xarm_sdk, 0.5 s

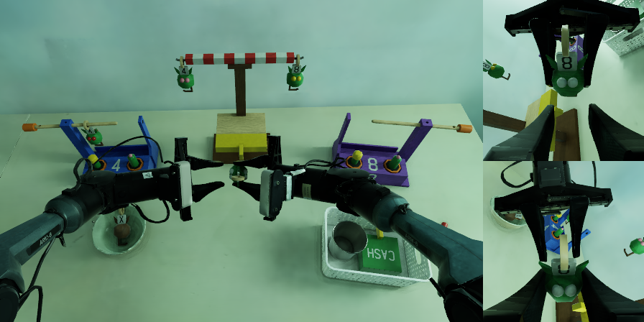R 355 -2 221, 36 88 -32, 74 -5 67, 36. L 360 49 212, 37 -86 -35, -71 -1 -71, 38. Camera 16 -12 766, 56 1 -83, 0 -100 -2
right.set_servo_cartesian([355.1, -1.6, 220.8, 115.4, -41.7, 140.4])
right.set_gripper_position(306)
left.set_servo_cartesian([359.9, 49.1, 211.8, -116.5, -37.9, -140.0])
left.set_gripper_position(325)

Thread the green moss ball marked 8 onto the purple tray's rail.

right.set_servo_cartesian([365.5, -22.8, 215.6, 115.4, -45.3, 133.8])
right.set_gripper_position(251)
left.set_servo_cartesian([373.6, 56.2, 219.8, -118.4, -39.8, -131.5])
left.set_gripper_position(477)
